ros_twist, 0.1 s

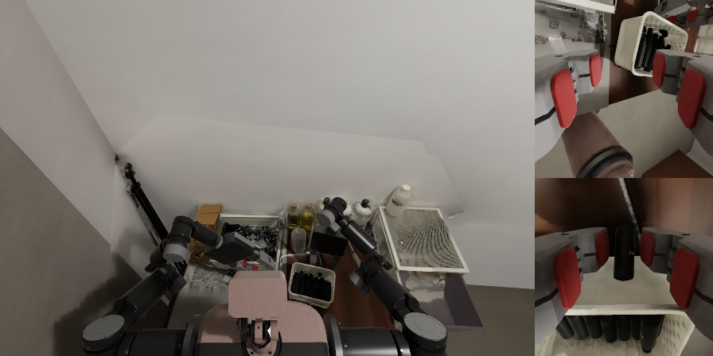R 397 -254 30, -17 6 -98, -30 -95 -1, 41. L 320 8 217, 1 -56 -83, -2 -83 56, 66. Camera -126 -27 1223, 69 2 -73, 0 -100 -2

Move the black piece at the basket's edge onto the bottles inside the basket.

right_twist: {linear: {x: 0.002, y: 0.012, z: 0.002}, angular: {x: 0.00, y: -0.07, z: -0.09}}
right_gripper: {position: 0.034}
left_twist: {linear: {x: 0.000, y: 0.000, z: 0.000}, angular: {x: 0.00, y: 0.00, z: 0.00}}
left_gripper: {position: 0.062}
